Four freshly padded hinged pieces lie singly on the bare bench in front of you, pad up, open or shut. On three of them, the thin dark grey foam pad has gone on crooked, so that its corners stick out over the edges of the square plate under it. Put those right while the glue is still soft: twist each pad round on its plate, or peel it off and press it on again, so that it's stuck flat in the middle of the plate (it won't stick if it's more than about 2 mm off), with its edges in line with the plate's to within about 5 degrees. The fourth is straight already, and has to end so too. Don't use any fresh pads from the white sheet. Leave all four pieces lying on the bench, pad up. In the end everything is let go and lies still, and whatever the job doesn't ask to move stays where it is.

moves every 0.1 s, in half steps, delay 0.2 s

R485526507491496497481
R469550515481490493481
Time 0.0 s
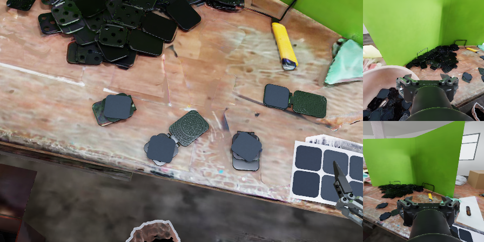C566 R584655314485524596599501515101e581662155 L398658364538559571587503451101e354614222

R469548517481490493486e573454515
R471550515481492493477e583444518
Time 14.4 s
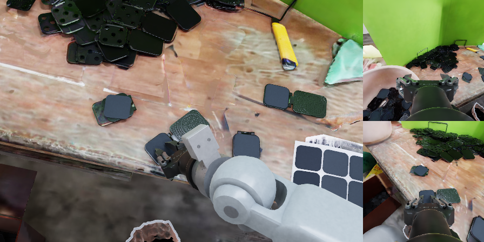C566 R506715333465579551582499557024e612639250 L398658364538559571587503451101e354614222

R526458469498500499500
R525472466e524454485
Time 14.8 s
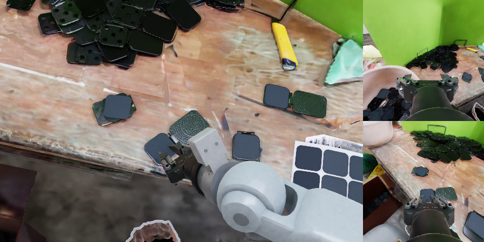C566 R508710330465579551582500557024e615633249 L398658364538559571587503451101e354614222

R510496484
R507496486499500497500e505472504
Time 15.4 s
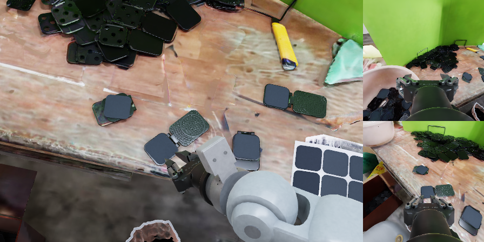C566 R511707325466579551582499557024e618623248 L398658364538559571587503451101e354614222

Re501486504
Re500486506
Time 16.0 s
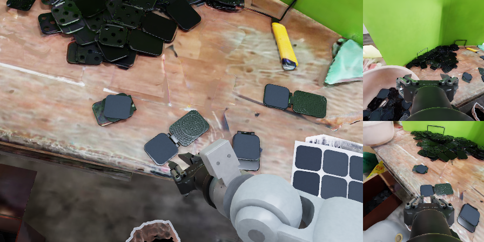C566 R512707324466579551582499557024e619621249 L398658364538559571587503451101e354614222

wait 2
R479496522500496500500
R461492544500490500500
R453488560502488501500
R458494564502490501500e460476565
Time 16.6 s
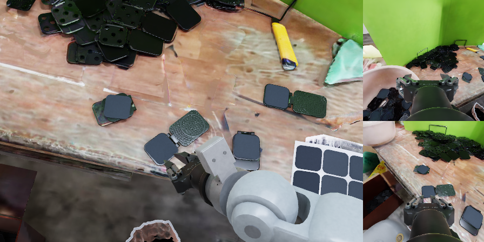C566 R509706325464579549581500559024e617621251 L398658364538559571587503451101e354614222

R457498563501490498500e457470568
R464500560501492496500
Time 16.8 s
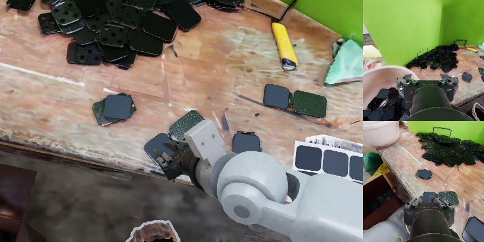C566 R503705330461579548578500563024e613620257 L398658364538559571587503451101e354614222

R478500539501494498500
R485506531500496500500e476472532
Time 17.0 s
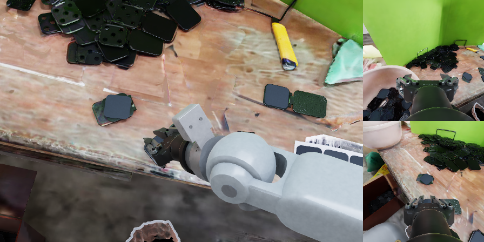C566 R499705336460579546576500566024e609618263 L398658364538559571587503451101e354614222

R482506532502496501500e473464535
R485506531503494499500
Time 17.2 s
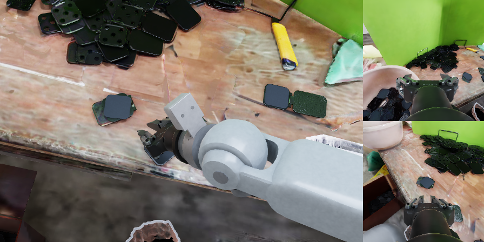C566 R496705339459579545574500567024e606617267 L398658364538559571587503451101e354614222

R489506524
R491504520501498498500
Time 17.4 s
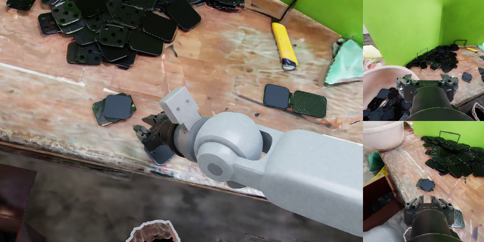C566 R493706342458579545573500569024e604614270 L398658364538559571587503451101e354614222

R490502516e478470522
R492502516501498498500e478464522
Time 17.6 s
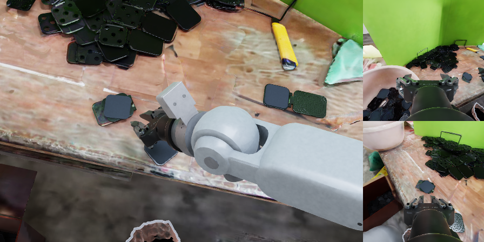C566 R493706344457579545572500569024e602613272 L398658364538559571587503451101e354614222

R496502518
R495504515500498500500
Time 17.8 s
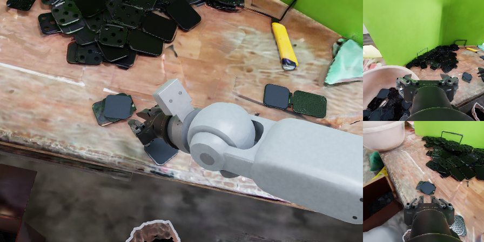C566 R491707345457579544571500570024e600611274 L398658364538559571587503451101e354614222

R493502513
R499502508e488482511
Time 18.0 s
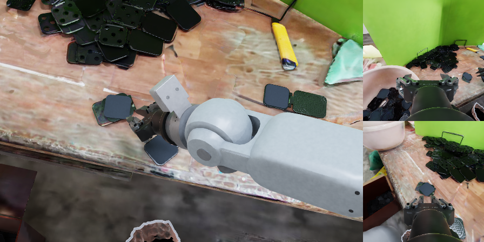C566 R490707346457579544571499571024e598609276 L398658364538559571587503451101e354614222

Re491480507
R503500503
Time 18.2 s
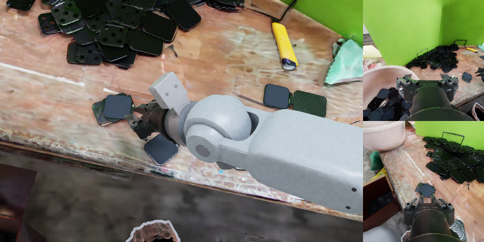C566 R489707347456579544570500571024e597608277 L398658364538559571587503451101e354614222

hold
hold
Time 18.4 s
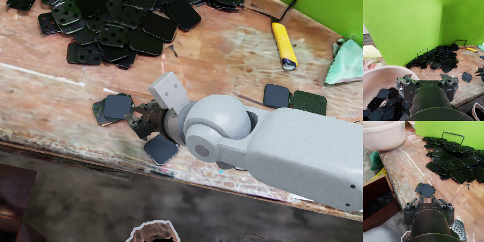C566 R489707348457579544570499571024e596607277 L398658364538559571587503451101e354614222

hold
R483506517
R467514533
R461524537
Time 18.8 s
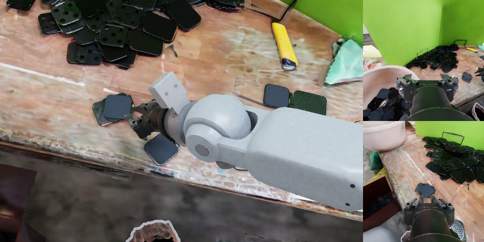C566 R489707348457579544570499571024e595607278 L398658364538559571587503451101e354614222

R468534536
R484528522e467502520
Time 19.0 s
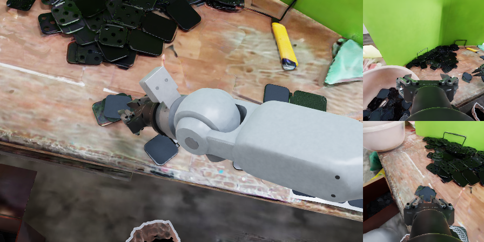C566 R485709351457579543570499571024e592608281 L398658364538559571587503451101e354614222

R497518508e481492510
R508512503
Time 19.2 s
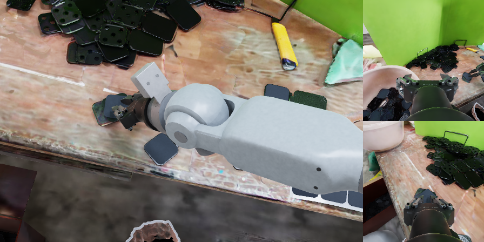C566 R482711354456579543570499571024e588610283 L398658364538559571587503451101e354614222

R505512498
R504506501500488500500
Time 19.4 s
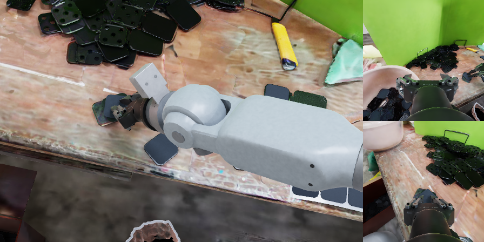C566 R482714355457579544570499571024e586609284 L398658364538559571587503451101e354614222

R508506503501478498500
R512504508501472498500
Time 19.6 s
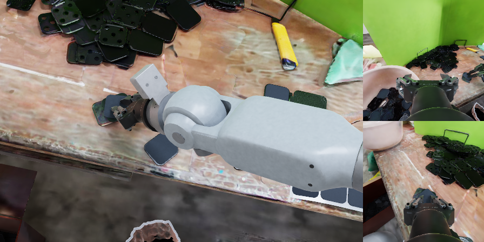C566 R482714354455579543569500572024e586608284 L398658364538559571587503451101e354614222

R510504508501466498500
R510504508501464498500
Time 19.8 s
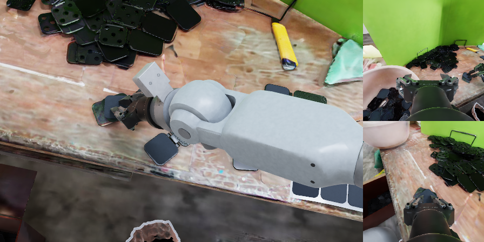C566 R481714354451578538562500579024e586607284 L398658364538559571587503451101e354614222

R510504508501466498500
R508504507501470498500
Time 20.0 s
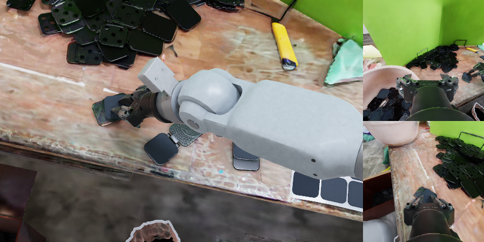C566 R481714354446578531550500586024e585605285 L398658364538559571587503451101e354614222

R508504507501474496500
R502490507503486499500
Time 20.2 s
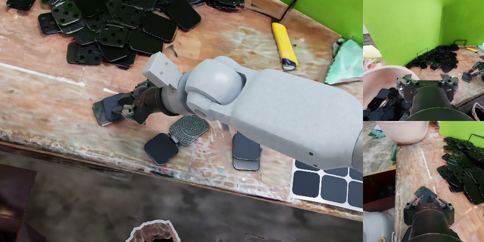C566 R481714354443578524539500592024e583604286 L398658364538559571587503451101e354614222

R497476509504496501500
R516454497502500501537
